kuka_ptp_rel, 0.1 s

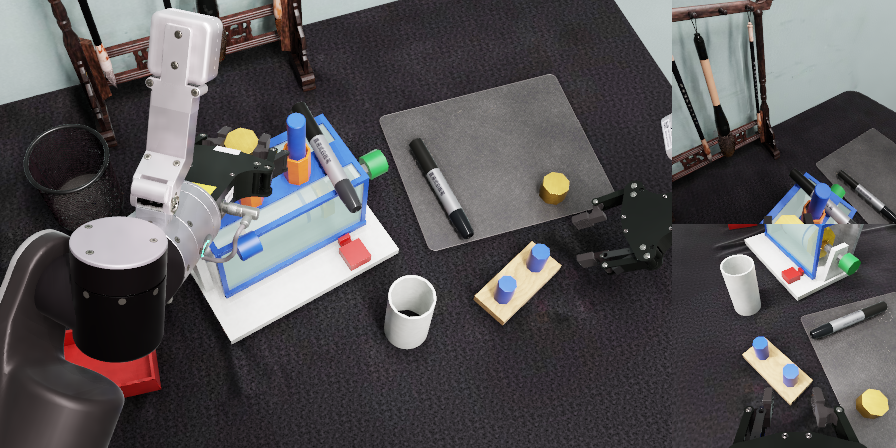R joints 20 59 -28 -70 30 -5 70, 423 -309 75, 25 78 -57, 95 -31 -1, 36. L joints -30 19 30 -106 -45 61 17, 547 16 213, 72 -44 -53, -53 -85 0, 29. Camera 119 59 840, 46 -14 -88, -29 -96 0

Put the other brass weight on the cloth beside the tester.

R: GRIP(36.3)
L: PTP_REL {A1 -0.71, A2 -0.77, A3 -0.88, A4 -0.78, A5 -0.63, A6 1.99, A7 0.87}
L: GRIP(0.0)
